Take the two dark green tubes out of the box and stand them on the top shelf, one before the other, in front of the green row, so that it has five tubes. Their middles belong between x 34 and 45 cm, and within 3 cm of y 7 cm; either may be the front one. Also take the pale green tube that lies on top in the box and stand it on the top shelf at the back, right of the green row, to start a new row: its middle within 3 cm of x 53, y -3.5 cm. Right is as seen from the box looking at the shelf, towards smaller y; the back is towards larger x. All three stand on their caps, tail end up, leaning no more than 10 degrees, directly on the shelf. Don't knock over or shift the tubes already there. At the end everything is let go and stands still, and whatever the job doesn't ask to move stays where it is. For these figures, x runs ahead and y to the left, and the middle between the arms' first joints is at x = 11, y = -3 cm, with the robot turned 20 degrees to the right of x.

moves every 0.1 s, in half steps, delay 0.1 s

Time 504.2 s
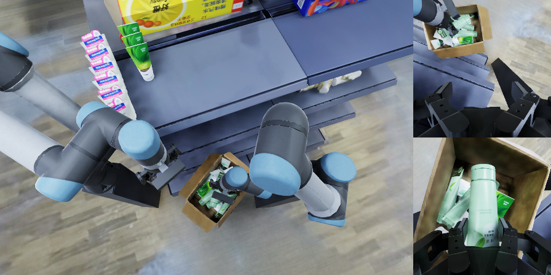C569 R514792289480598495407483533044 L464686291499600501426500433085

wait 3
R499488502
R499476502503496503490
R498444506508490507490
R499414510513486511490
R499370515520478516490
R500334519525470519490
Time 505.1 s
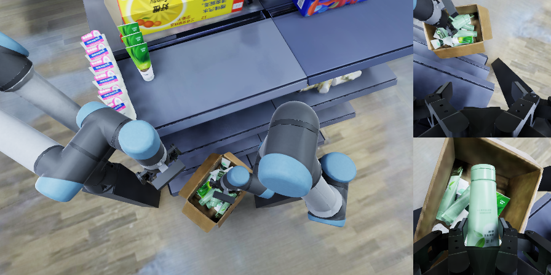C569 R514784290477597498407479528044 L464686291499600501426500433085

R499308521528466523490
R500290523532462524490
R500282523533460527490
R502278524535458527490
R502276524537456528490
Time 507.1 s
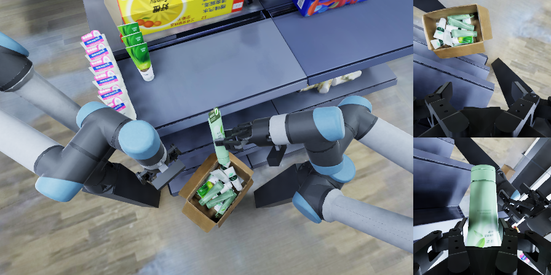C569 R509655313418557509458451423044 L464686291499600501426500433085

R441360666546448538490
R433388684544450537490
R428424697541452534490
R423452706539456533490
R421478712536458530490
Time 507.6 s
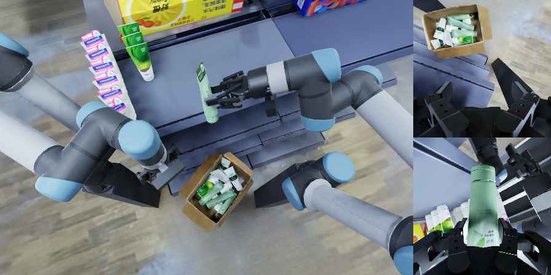C569 R500638335409541497486464408044 L464686291499600501426500433085

R418498713534460529490
R417510715533462527490
R417518715531462526490
R416522712531464526490
R417524710531464526490
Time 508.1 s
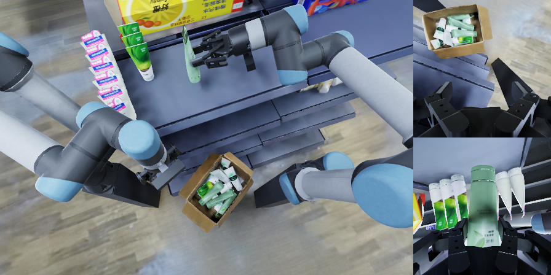C569 R487637369406529482513483402044 L464686291499600501426500433085

R421530686528468523490
R422536665524472521490
R426552618518480515490
R427564580511486510490
R440566544506492506490
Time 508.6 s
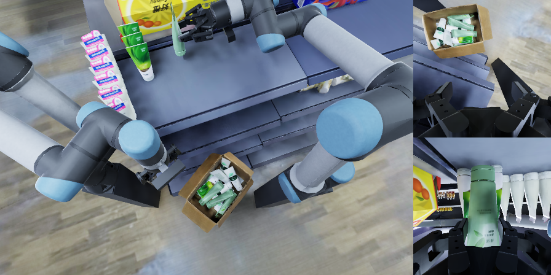C569 R475643394407522472528497404044 L464686291499600501426500433085

R452560521505494504490
R468550508
R480542503
R489528500
R494520500
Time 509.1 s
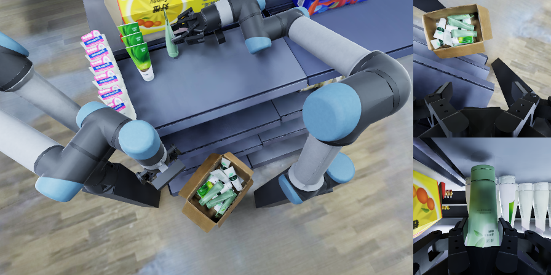C569 R470650396407521470531500405044 L464686291499600501426500433085

R496514501
R496510499
R496508499
R496506499
R498504499
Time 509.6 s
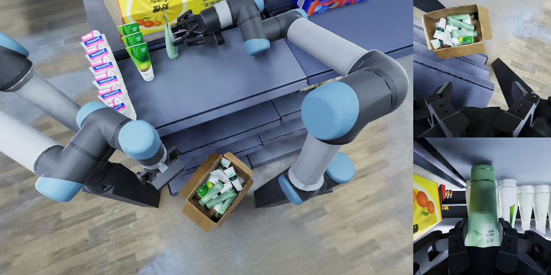C569 R469652396407521470531500405044 L464686291499600501426500433085

hold
hold
hold
hold
R500500500498500499518
R500498500500500500518
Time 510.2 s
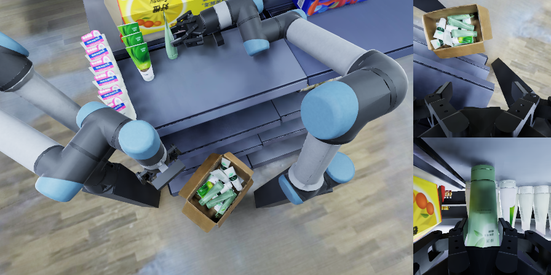C569 R469652396407521470531499405044 L464686291499600501426500433085

R500498500500500500518
R500498500500500500518
R500498500500500500518
R500498500500500500505
hold
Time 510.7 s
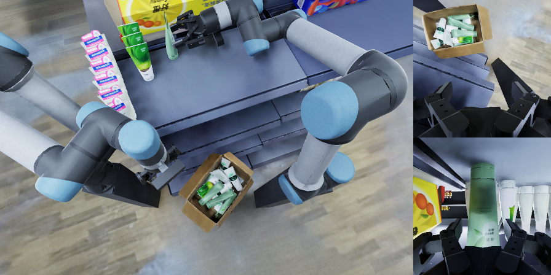C569 R469652396407521470531499405061 L464686291499600501426500433085

hold
R511496504
R523494508
R553486517
R580480524
R603474498501506496500
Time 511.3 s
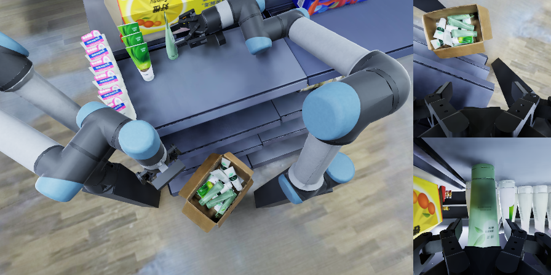C569 R473651398407521469531499405061 L464686291499600501426500433085

R617470469500512494500
R609470414502522488500
R598474367502528482500
R584478330504534478500
R575480308502538475500
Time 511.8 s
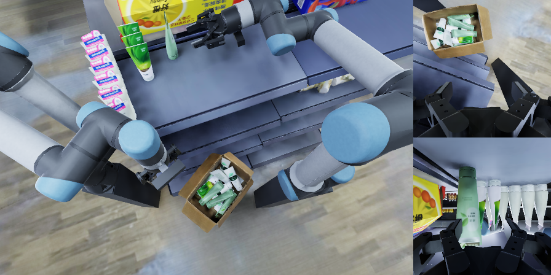C569 R488646387406527478523498403061 L464686291499600501426500433085

R570482298502540475500
R565482292502540475500
R564484289502542475500
R564488289503542473500
R564500289503544473500
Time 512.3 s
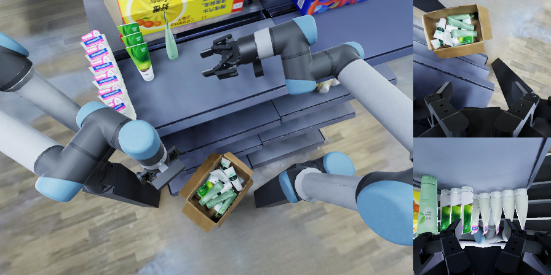C569 R498643356408540497502498400061 L464686291499600501426500433085

R564514289504546472500
R563540293504550470500
R561562299504552470500
R557594316505554468500
R551620331505556468500
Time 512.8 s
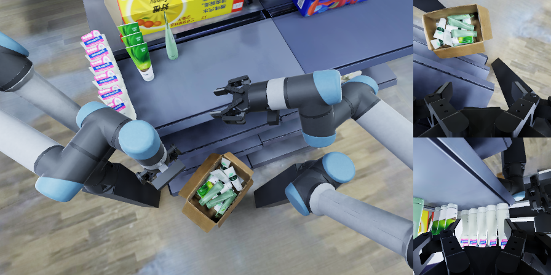C569 R505647327417553517481501402061 L464686291499600501426500433085

R543648356507556469500
R536670375507554469500
R527688399507552469500
R519702416507550469500
R512712436507548469500
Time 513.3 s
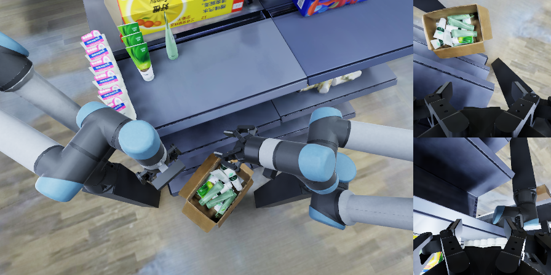C569 R511673305438567541452509413061 L464686291499600501426500433085

R507720450506546470500
R505724463506544470500
R501726473506542472500
R501728479506542472505
R500730483506542472505
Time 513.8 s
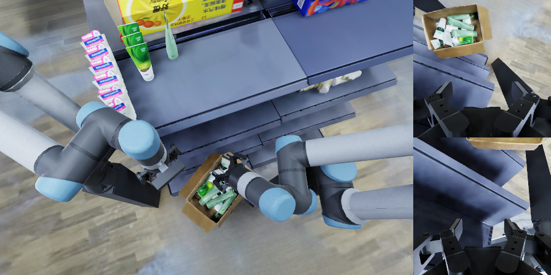C569 R511706298460574555436520426061 L464686291499600501426500433085

R499730485506542472505
R498730487506542472505
R496728486506540472500
R496726486505540474500
R496726486505540474500
